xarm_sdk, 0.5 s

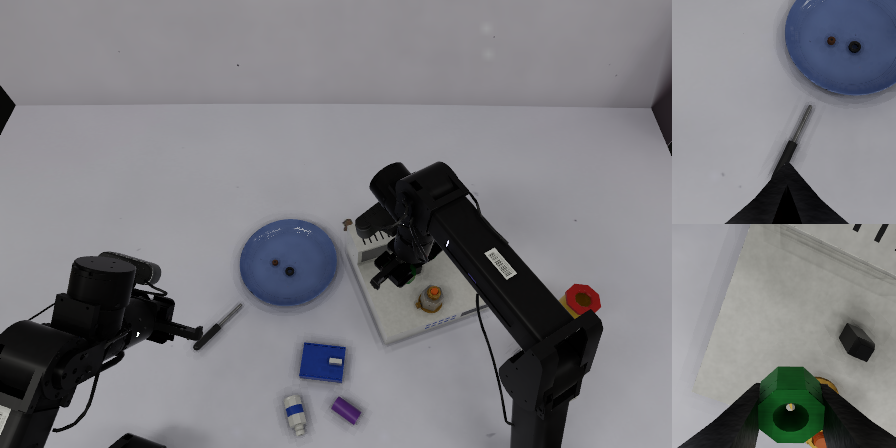R 317 -113 129, 1 0 -100, 69 -72 1, 32. L 209 248 221, 56 -14 -82, -25 -97 0, 2. Camera -45 -5 877, 52 2 -85, 2 -100 -1
right.set_servo_cartesian([317.3, -113.0, 128.7, 179.7, -0.6, 43.8])
right.set_gripper_position(310)
left.set_servo_cartesian([208.9, 248.4, 220.5, -179.8, -35.3, -14.8])
left.set_gripper_position(16)

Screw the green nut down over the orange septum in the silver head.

right.set_servo_cartesian([298.3, -162.8, 131.6, 179.9, 0.2, 107.4])
right.set_gripper_position(191)
left.set_servo_cartesian([209.0, 248.5, 220.4, -179.8, -35.4, -14.7])
left.set_gripper_position(14)
